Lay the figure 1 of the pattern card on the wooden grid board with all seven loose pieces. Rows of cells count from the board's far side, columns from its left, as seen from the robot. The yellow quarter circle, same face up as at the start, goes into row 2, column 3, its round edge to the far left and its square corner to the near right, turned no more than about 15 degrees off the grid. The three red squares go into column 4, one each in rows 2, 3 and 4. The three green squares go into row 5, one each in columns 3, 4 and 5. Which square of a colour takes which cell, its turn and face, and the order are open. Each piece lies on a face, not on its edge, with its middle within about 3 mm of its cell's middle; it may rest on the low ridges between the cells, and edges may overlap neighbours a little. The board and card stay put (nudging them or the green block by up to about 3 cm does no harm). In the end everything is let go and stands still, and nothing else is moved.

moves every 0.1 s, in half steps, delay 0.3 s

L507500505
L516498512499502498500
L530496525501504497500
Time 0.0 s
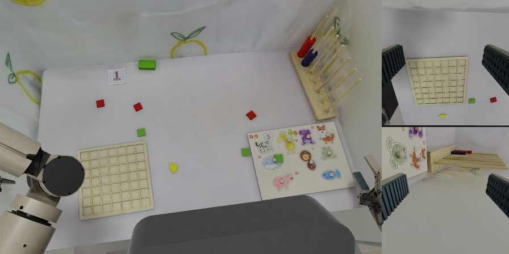C571 R615694293488535593493407535076e679639199 L391676286500600500489500599076e437637274

L543496533501504497500
L556494540500506496500
L563494548500508496500
L571494554500510496500
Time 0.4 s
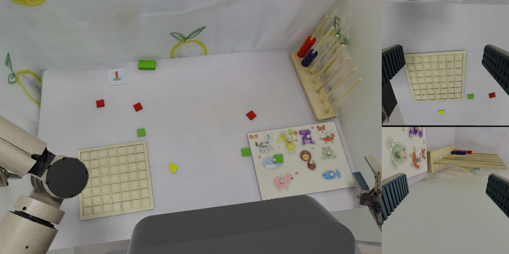C571 R615694293488535593493407535076e679639199 L396676290501600501490500600076e440636273

L578492558501510493500
L579490559501510493500
L580490561499510494500
L579492559500508496500
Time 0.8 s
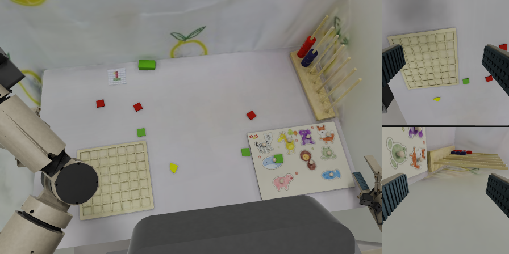C571 R615694293488535593493407535076e679639199 L411674302506600500497500600076e445633271

L579492559500508496500
L571492554499508494500
L566492548499508494500
L557492541500508496500
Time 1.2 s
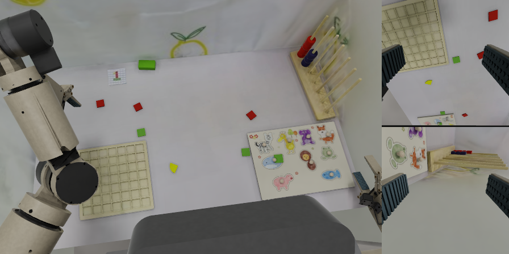C571 R615694293488535593493407535076e679639199 L429673315511599500504500600076e446630272

L547494536501506497500
L531496524
L519496514499502498500e482494510
L508498507e484500509
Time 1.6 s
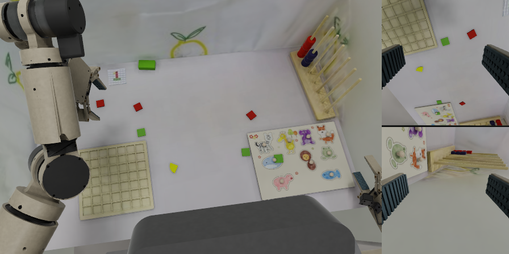C571 R615694293488535593493407535076e679639199 L443671326514599499510500599076e444623274

L496500502
hold
hold
L499502498e500500500
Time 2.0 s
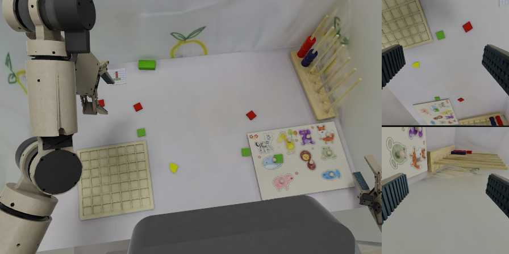C571 R615694293488535593493407535076e679639199 L447670329515599498512500599076e442620275

L495510496497504499500e498502501
L494520489494512501500e495502503
L491530484492516502500e496504500
L488538479489520501500e494506501
L490544474486526499500e492508502
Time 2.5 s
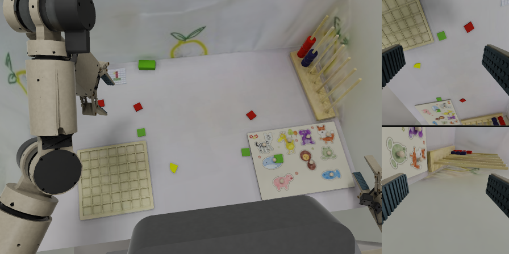C571 R615694293488535593493407535076e679639199 L446672328515599496515501599076e441621275

L488550470486530499500e490508503
L488554466486536499500e492514502
L491556464485544494500e489514501
L491558464484548493500e488514502
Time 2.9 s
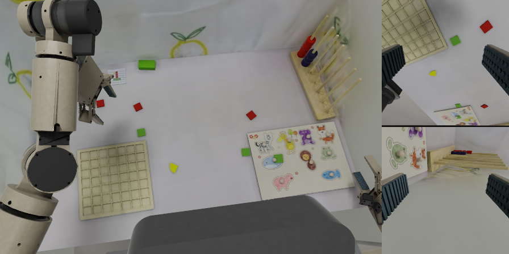C571 R615694293488535593493407535076e679639199 L444681323513598485532510594076e439622276

L494560464486552492500e486516503
L499558466489558488500e488522502
L504558470491562484500e485522502
L506556478494564481500e483522502
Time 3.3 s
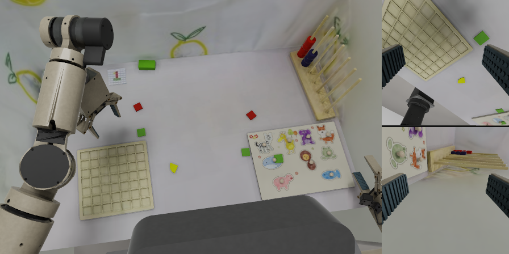C571 R615694293488535593493407535076e679639199 L441693315508595471563518575076e436625277

L514554483496566477500e481522503
L519552494500566475500e487526501
L527548503506566474500e487530498
L530542513511564471500e507534492
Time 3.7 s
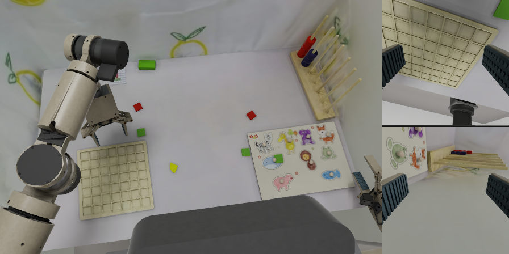C571 R615694293488535593493407535076e679639199 L443706310503593463593510534076e433630277

L545538516512562468500e493538495
L542532530518560470500e485540494
L547524536521554468500e489540492
L546516541524548469500e480542493
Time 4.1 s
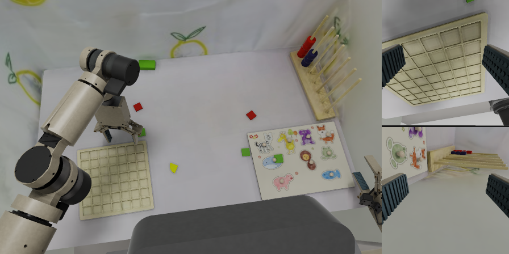C571 R615694293488535593493407535076e679639199 L448716312504594467598490483076e429636277

L536512549528544473500e486538492
L527506553530538476500e490538490
L518502554530532479500e492532490
L511498553529528482500e494530489
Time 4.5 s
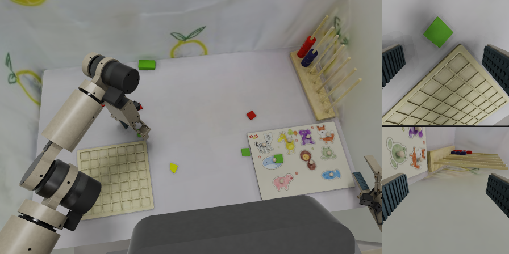C571 R615694293488535593493407535076e679639199 L457720320514597479581476446076e426644276

L501498552527522487500e497526490
L495496549525516491500e496526489
L486498544523512492500e496524489
L482500537519510494500e496524489
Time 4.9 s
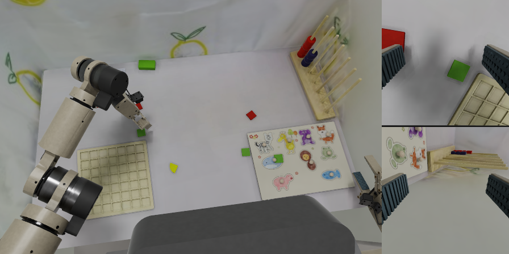C571 R615694293488535593493407535076e679639199 L461720335528596500557483420076e424652274

L481500529516508496500e497520490
L482500521512504498500e500518491
L485502515509502500500e501512493
L492502507e500506496
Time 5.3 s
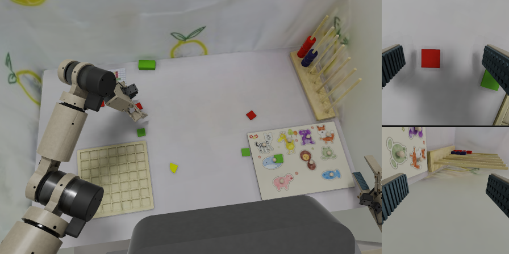C571 R615694293488535593493407535076e679639199 L458719345533593513549495413076e423657272

L497504499e499502498
L497502499
hold
hold
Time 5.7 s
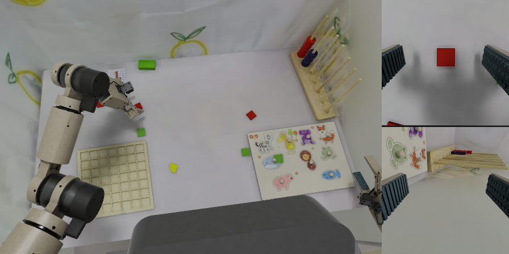C571 R615694293488535593493407535076e679639199 L456719348534592518548500412076e423659270

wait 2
L504514498500500500470
L505526497500500500470
L503524496500502500477
L503520496500502500494
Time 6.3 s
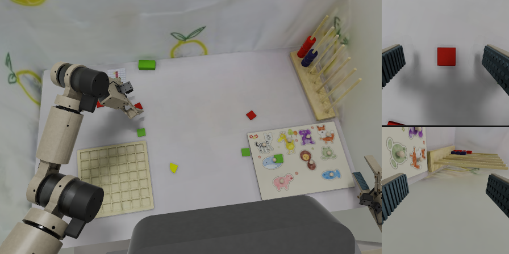C571 R615694293488535593493407535076e679639199 L455720348534592518548500412072e423659270

L501512497
L499506498
Le485502502
Le482500501
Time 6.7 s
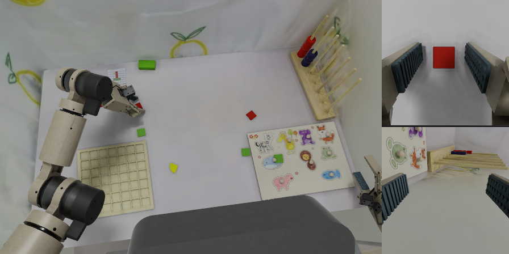C571 R615694293488535593493407535076e679639199 L456724347535592518547500412046e423661269

L496502500501500502474
L500500500500500500474
L500500500500498500483
L496500502500500500495
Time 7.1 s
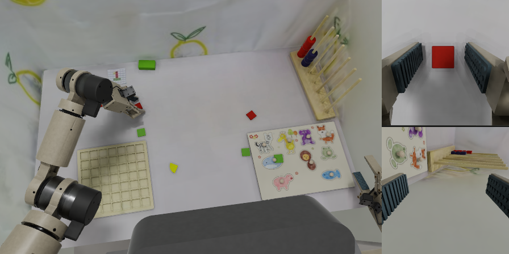C571 R615694293488535593493407535076e679639199 L456725347535592518547500412046e421661269

hold
hold
L499488498501500502506
L499476498
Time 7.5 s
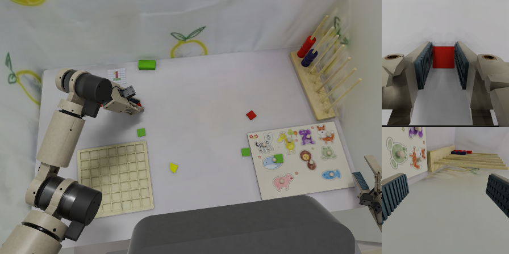C571 R615694293488535593493407535076e679639199 L456724347535592518547500412024e421661269

L501472502
L501468502
L502480499
L503496501e489496504
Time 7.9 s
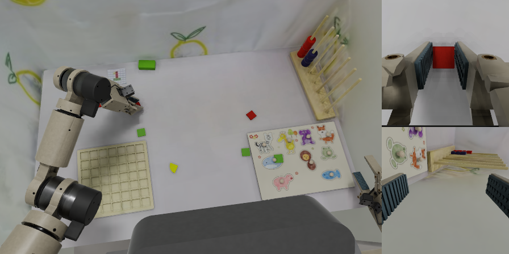C571 R615694293488535593493407535076e679639199 L456721347534592518547500412024e421661269

Le488496502
hold
hold
hold
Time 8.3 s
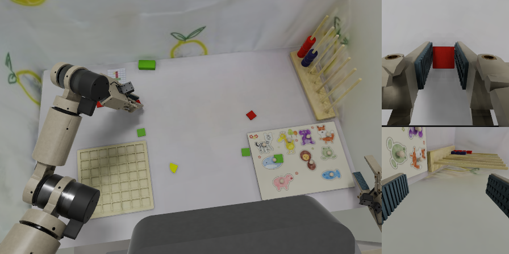C571 R615694293488535593493407535076e679639199 L456717347535592519547500412024e420660270

hold
hold
hold
L494498489500502500500
L491494480500504500500
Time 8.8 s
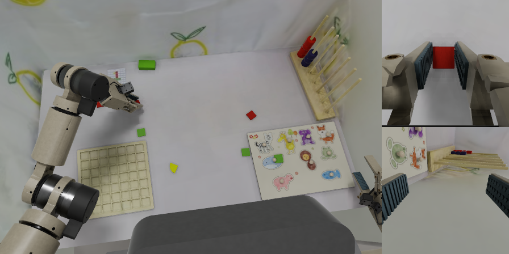C571 R615694293488535593493407535076e679639199 L456718347534592519547500412024e420660270

L486492462500508500500
L479488445500512500500
L474490432500514500500e467540470
L472492424500516500500e463542466
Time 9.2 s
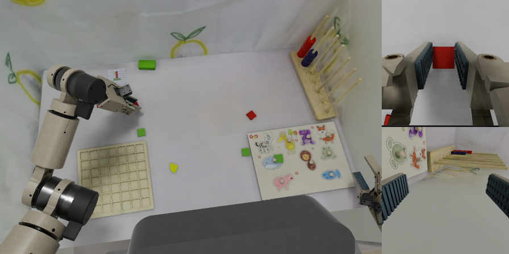C571 R615694293488535593493407535076e679639199 L455716343535592518545500411024e418663268

L466500418500516500500
L467504415500516500500
L470510416500516500500
L470514421500518500500
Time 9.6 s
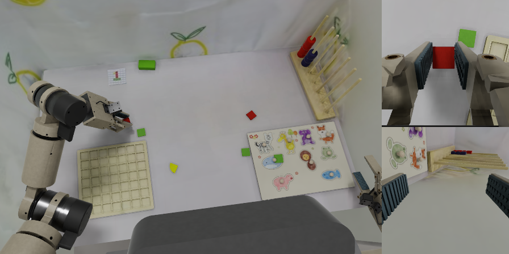C571 R615694293488535593493407535076e679639199 L450714330536592514536500407024e413670263

L473516430500514500500
L478516439499512498500
L486512458499510498500
L488510475
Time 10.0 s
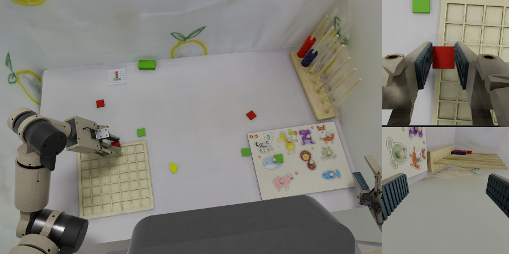C571 R615694293488535593493407535076e679639199 L442716309538592509522500402024e408680252

L495506487
hold
Le490498503
Le490498503
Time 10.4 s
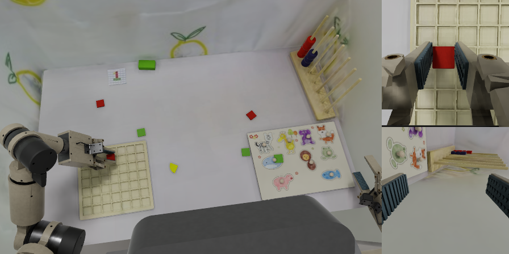C571 R615694293488535593493407535076e679639199 L439719301539592506517500401024e406684246

hold
hold
hold
hold
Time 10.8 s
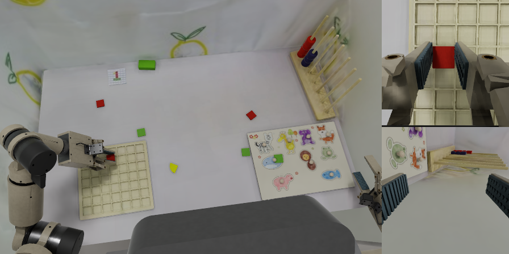C571 R615694293488535593493407535076e679639199 L439719301539592506517500401024e405684245

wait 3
L500506500500502500500
L501514497500504500500
L503516496
L501516497
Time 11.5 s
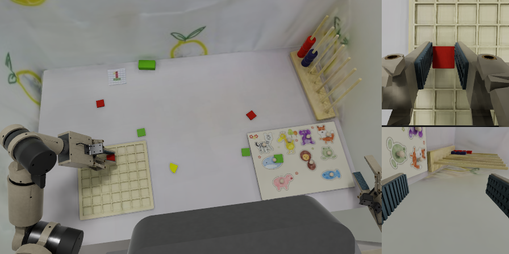C571 R615694293488535593493407535076e679639199 L439719301539592506516500401024e405684245

L499512498
L499506498
L500504500
hold
